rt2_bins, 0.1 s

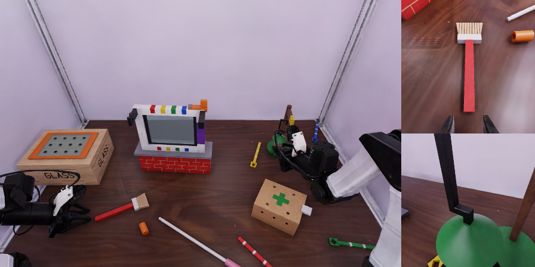R 440 -281 105, 90 39 -19, 40 -92 1, 29. L 208 338 42, 35 -69 -63, -89 -45 0, 30. Camera -158 -20 663, 77 2 -64, 2 -100 -1

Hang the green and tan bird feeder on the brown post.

0 129 127 127 128 129 128 255 128 128 128 128 128 128 174
